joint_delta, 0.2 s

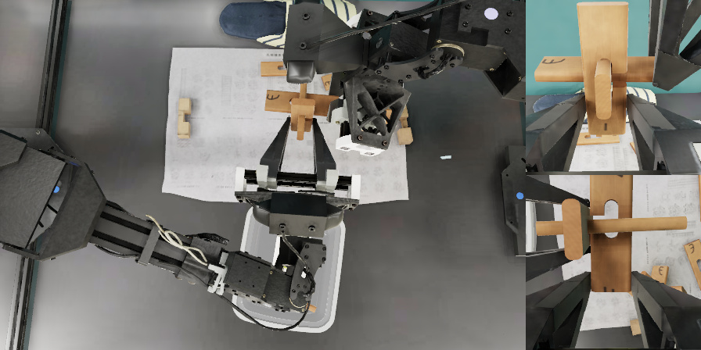R joints -12 -3 5 2 67 -7, 75 -57 244, 4 35 -94, 100 -9 1, 27. L joints -19 37 -11 82 104 -118, 49 -17 219, 100 -5 -1, -5 -100 3, 27. Camera -141 14 790, 22 3 -98, 3 -100 -2

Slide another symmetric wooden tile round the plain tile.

R496501498500497499473 L508504500516490501473
